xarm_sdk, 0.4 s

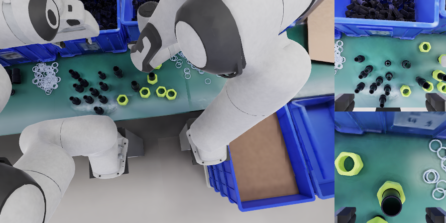R 359 -35 100, 0 0 -100, 0 -100 0, 78. L 327 232 303, -1 -2 -100, 2 -100 2, 78. Camera -81 -36 865, 22 -3 -97, -12 -99 0
right.set_servo_cartesian([359.3, -34.9, 100.1, 179.7, 0.0, 0.1])
right.set_gripper_position(850)
left.set_servo_cartesian([326.9, 232.2, 302.9, 178.9, 0.8, 1.4])
left.set_gripper_position(848)

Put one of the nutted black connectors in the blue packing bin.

right.set_servo_cartesian([360.5, -34.5, 65.7, 179.9, -0.2, 0.1])
right.set_gripper_position(698)
left.set_gripper_position(850)
